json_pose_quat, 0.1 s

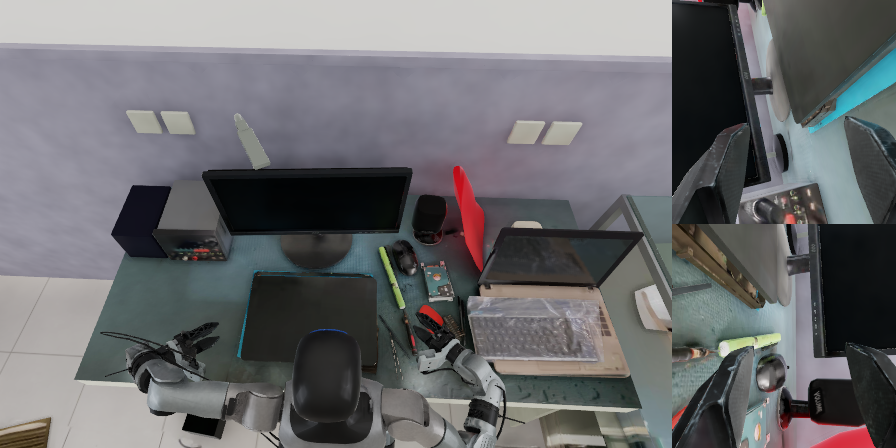R 232 -203 110, 70 68 -19, 27 0 96, 50. L 182 307 115, 62 -72 -31, -23 21 -95, 50. Camera -140 -21 1087, 56 3 -83, 5 -100 -1
{"right": {"position": [0.232, -0.203, 0.110], "rotation": [0.190, 0.367, 0.680, 0.606], "gripper": 0.050}, "left": {"position": [0.182, 0.307, 0.115], "rotation": [0.193, -0.295, 0.754, -0.554], "gripper": 0.050}}

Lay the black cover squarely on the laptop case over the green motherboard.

{"left": {"position": [0.183, 0.311, 0.119], "rotation": [0.202, -0.289, 0.756, -0.552]}}
